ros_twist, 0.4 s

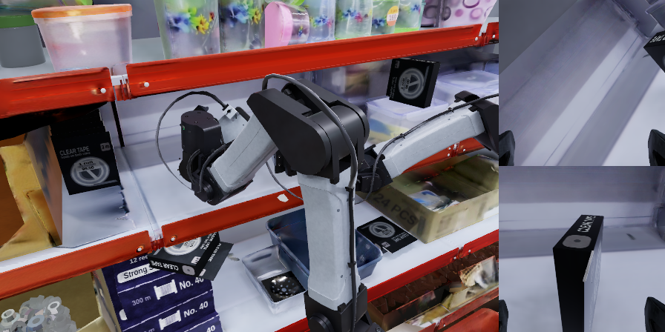R 396 159 418, 99 -13 -2, -13 -99 2, 91. L 455 316 482, 80 -59 10, -35 -60 -72, 90. Camera -257 573 758, 81 -37 -45, -43 -90 -4

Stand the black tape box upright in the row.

right_twist: {linear: {x: 0.000, y: 0.001, z: 0.001}, angular: {x: 0.00, y: 0.00, z: 0.00}}
right_gripper: {position: 0.090}
left_twist: {linear: {x: -0.001, y: -0.001, z: -0.001}, angular: {x: -0.01, y: -0.01, z: 0.01}}
left_gripper: {position: 0.089}
